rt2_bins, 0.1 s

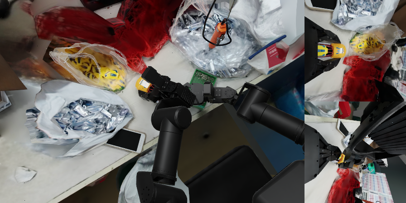R 505 23 67, 56 80 -23, 82 -57 0, 0. L 571 62 42, 54 26 -80, 44 -90 0, 62. Camera 291 204 1419, 15 -9 -98, -52 -85 0

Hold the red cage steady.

0 128 128 128 128 128 128 255 128 128 128 128 128 128 70
